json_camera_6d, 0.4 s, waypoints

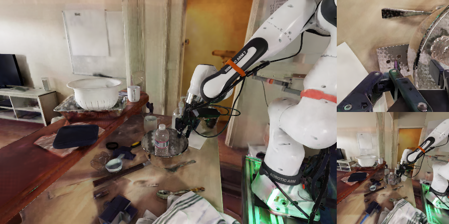R 73 116 790, -25 91 32, -82 -3 -57, 49. Camera 522, 4 -92 -38
{"arm": {"position": [0.073, 0.116, 0.790], "rotation": [0.517, 0.406, -0.754, -0.818, -0.026, -0.574], "gripper": 0.049}}

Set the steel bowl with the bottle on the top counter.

{"arm": {"position": [0.071, 0.128, 0.798], "rotation": [0.517, 0.413, -0.750, -0.817, -0.025, -0.576], "gripper": 0.000}}
